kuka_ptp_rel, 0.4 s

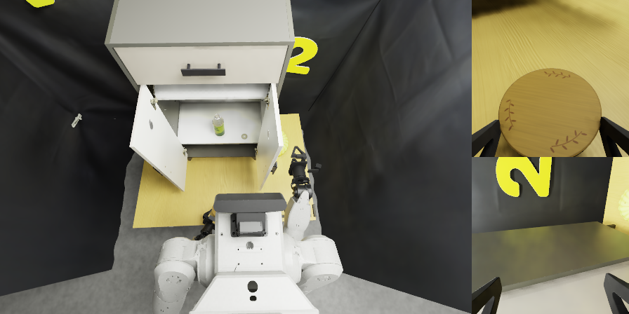R joints 24 9 -9 141 -89 -13 -46, 445 -257 542, 94 -3 -34, -34 -3 -94, 89. L joints -37 16 -14 -79 -1 -27 8, 221 163 50, 80 -44 -42, -49 -87 -4, 86. Camera 60 31 1607, 33 0 -94, -2 -100 -1

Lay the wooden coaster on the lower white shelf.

R: GRIP(89.6)
L: PTP_REL {A1 -0.14, A2 -0.01, A3 0.04, A4 -0.95, A5 -0.14, A6 0.86, A7 -0.13}
L: GRIP(79.6)
